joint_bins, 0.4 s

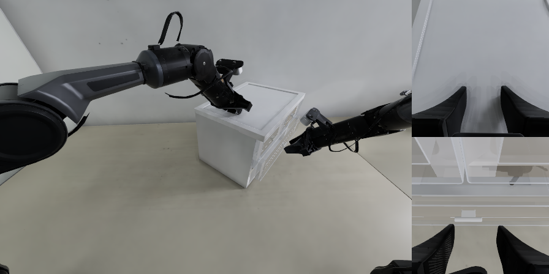R joints -25 107 -58 60 52 -114, 386 -315 105, 45 53 -72, 72 -69 -6, 46. L joints -45 120 -115 1 46 0, 418 -106 244, 51 -47 -72, -69 -73 0, 39. Camera -13 -30 462, 79 3 -61, 0 -100 -4

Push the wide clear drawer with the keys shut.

135 130 127 136 123 128 119 128 129 127 128 128 128 97
